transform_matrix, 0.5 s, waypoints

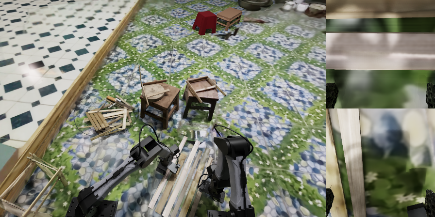R 154 -280 -199, -1 -1 -100, -40 -92 1, 94. L 321 -1 -278, 1 0 -100, -92 40 -1, 89. Camera -87 15 843, 65 2 -76, 8 -100 3
right matrix: 0.918 -0.396 -0.014 0.154 -0.396 -0.918 -0.008 -0.280 -0.009 0.013 -1.000 -0.199; gripper: 0.094
left matrix: -0.403 -0.915 0.007 0.321 -0.915 0.403 -0.001 -0.001 -0.001 -0.007 -1.000 -0.278; gripper: 0.089

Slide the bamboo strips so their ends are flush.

right matrix: 0.917 -0.398 0.006 0.158 -0.398 -0.917 -0.005 -0.282 0.008 0.002 -1.000 -0.193
left matrix: -0.403 -0.915 0.008 0.321 -0.915 0.403 -0.002 0.000 -0.002 -0.008 -1.000 -0.278
